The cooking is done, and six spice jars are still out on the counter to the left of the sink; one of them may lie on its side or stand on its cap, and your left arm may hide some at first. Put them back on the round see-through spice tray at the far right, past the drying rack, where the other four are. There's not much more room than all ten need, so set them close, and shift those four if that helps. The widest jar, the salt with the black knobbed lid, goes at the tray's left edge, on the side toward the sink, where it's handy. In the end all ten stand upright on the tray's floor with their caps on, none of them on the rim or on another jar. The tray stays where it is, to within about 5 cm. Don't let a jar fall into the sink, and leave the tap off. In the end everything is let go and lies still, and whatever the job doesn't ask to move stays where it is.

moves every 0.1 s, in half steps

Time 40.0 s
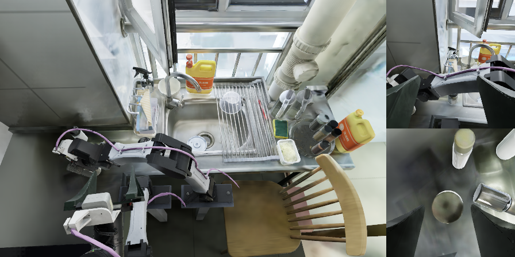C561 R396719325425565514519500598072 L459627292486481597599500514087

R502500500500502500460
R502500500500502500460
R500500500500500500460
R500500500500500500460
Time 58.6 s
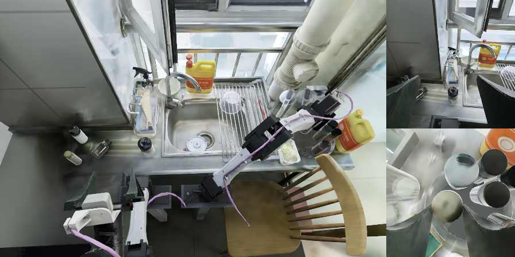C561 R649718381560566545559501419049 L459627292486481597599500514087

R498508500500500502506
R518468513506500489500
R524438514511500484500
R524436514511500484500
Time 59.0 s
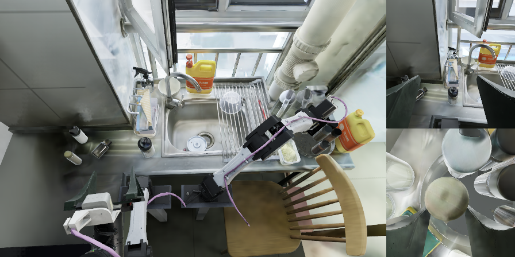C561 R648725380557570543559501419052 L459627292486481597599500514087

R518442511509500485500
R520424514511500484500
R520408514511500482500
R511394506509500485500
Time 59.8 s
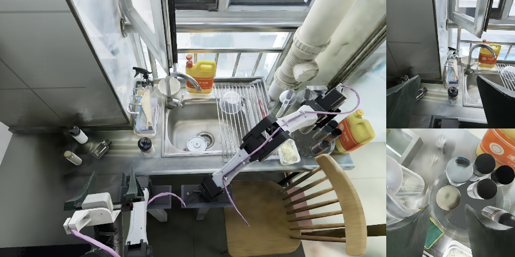C561 R648704380562564546559500419052 L459627292486481597599500514087

R427446490500486500500
R407470488497482504500
R420498495497482508500
R415514500497480508500
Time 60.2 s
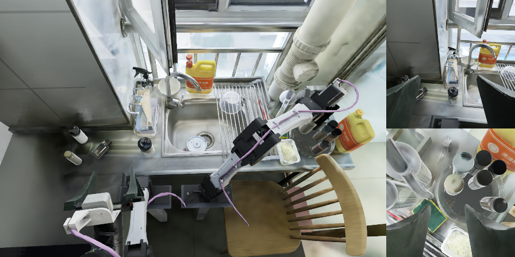C561 R639695377562562549563499422052 L459627292486481597599500514087

R407520500499476508500
R398514503499474506500
R398498505504472503500
R396494505504472501500
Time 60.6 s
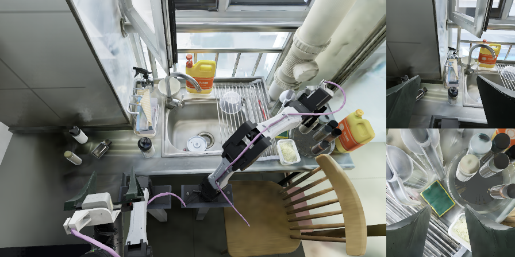C561 R625695376556563554570499428052 L459627292486481597599500514087

R396500503504472503500
R394506502502472502500
R394510502501472504500
R396510501501474504500
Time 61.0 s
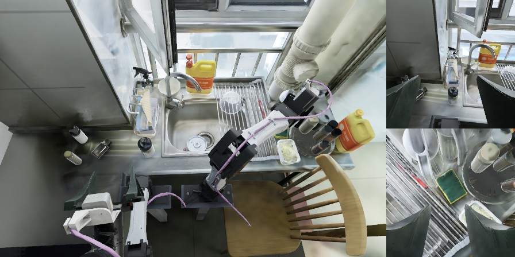C561 R610692375551561561577499436052 L459627292486481597599500514087

R396510501501474504500
R395512498499474504500
R395516498499474506500
R393518496499474506500
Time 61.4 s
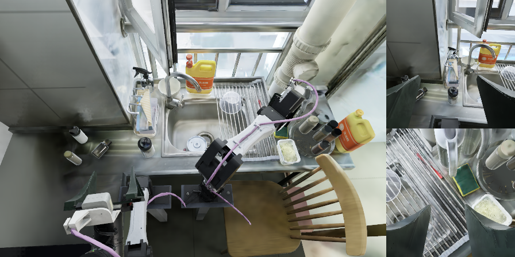C561 R596690374545559567583499445052 L459627292486481597599500514087

R392520494499474508500
R392522492497474508500
R394520492497474508500
R396522493497474508500
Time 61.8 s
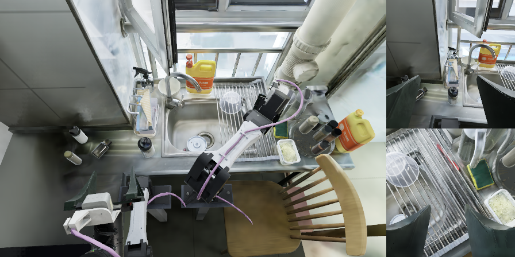C561 R581688373538558572589499454052 L459627292486481597599500514087

R398522491497474508500
R398524491497474508500
R396524491497474508500
R398524491495476507500
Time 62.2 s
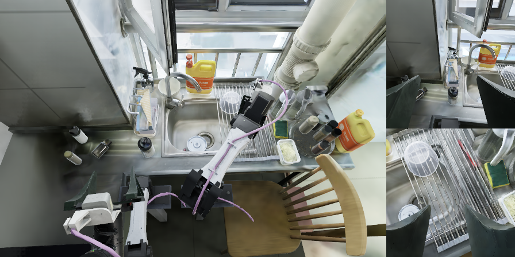C561 R565686372529556578594499466052 L459627292486481597599500514087

R400524489495478507500
R403526488495480507500
R409528485493484507500
R412528483491486507500
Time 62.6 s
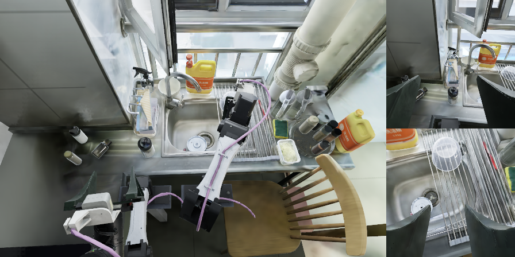C561 R549684371517555582598499480052 L459627292486481597599500514087

R414528483491486507500
R418530482491488507500
R418532482491488507500
R418534482491488505500
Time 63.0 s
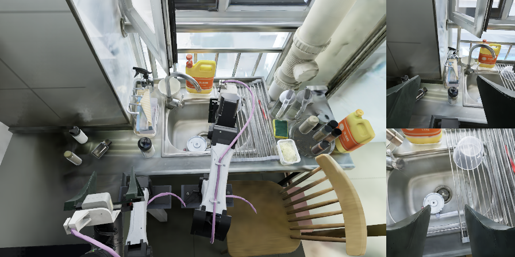C561 R534683370506554584600499493052 L459627292486481597599500514087

R422536483491490505500
R424536481489490502500
R424536481489490502500
R426536481489492502500
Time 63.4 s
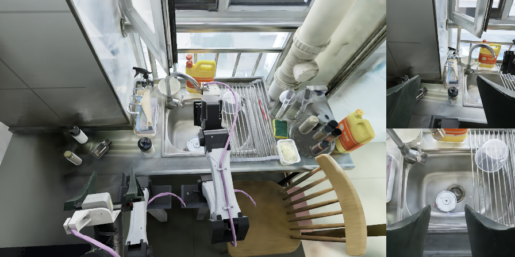C561 R518683368495553585600500505052 L459627292486481597599500514087

R428538482490492500500
R428540482490492500500
R430540482490492498500
R430542484490492498500
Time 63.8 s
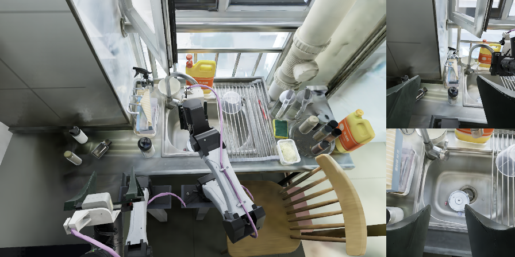C561 R504683365485552584599501517052 L459627292486481597599500514087

R427540488492492497500
R427540490492490497500
R427540490494490497500
R427540488494490497500
